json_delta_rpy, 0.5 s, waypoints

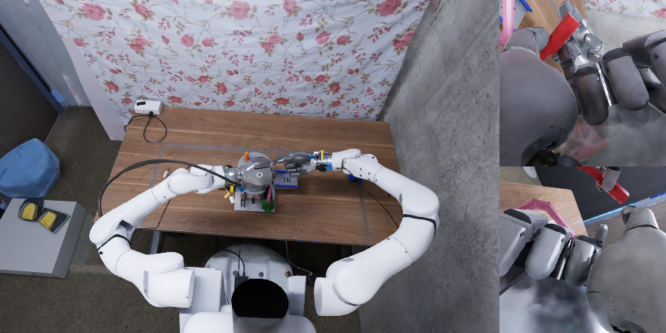R 495 -72 317, -50 84 22, -30 -40 87, 25, tips -57 -146 228, -55 -179 230, -21 -142 134, -1 -145 130, 17 -145 120. L 451 -37 315, 76 -18 -62, 15 -89 43, 12, tips -72 156 213, -73 179 214, -35 150 115, -15 151 116, 7 157 113. Camera -93 26 1264, 51 0 -86, 5 -100 2

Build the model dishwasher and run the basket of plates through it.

{"right": {"position": {"x": -4.9, "y": -0.2, "z": 6.8}, "rotation": {"roll": -1.9, "pitch": -14.3, "yaw": -1.7}, "grip": 0.29, "thumb": {"thumb_x": 0.5, "thumb_y": -0.8, "thumb_z": -0.2}, "index": {"index_x": 0.3, "index_y": 0.9, "index_z": -0.3}, "middle": {"middle_x": 0.0, "middle_y": 0.0, "middle_z": 0.1}, "ring": {"ring_x": 0.0, "ring_y": -0.1, "ring_z": -0.1}}, "left": {"position": {"x": -0.8, "y": 5.7, "z": -3.7}, "rotation": {"roll": 13.9, "pitch": -5.6, "yaw": 0.0}, "grip": 0.00}}
